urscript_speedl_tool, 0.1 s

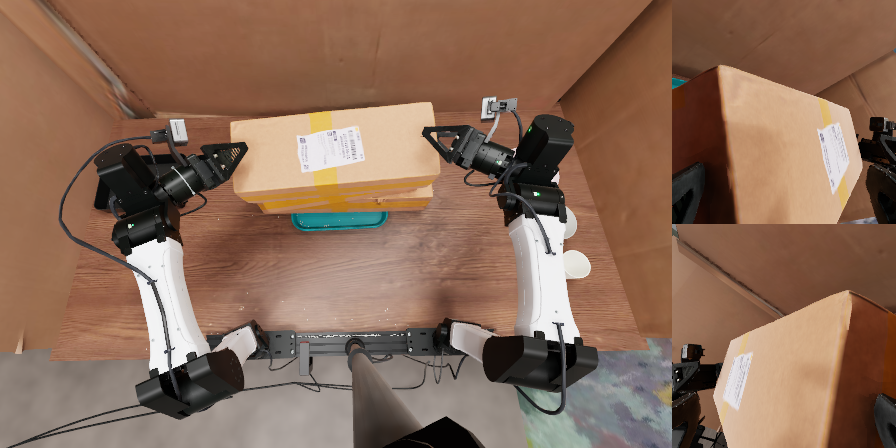R 189 502 362, -82 15 56, 45 77 45, 94. L -200 510 329, 71 17 68, 51 -80 -33, 94. Camera 900, 0 94 33, 100 1 0

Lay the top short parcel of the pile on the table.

speedl(in_tool([-0.078, -0.121, -0.029, 0.16, -0.09, -0.09]), a=5) # right
rq_move(1) # right
speedl(in_tool([-0.089, 0.153, -0.022, -0.22, -0.11, 0.11]), a=5) # left
rq_move(0) # left
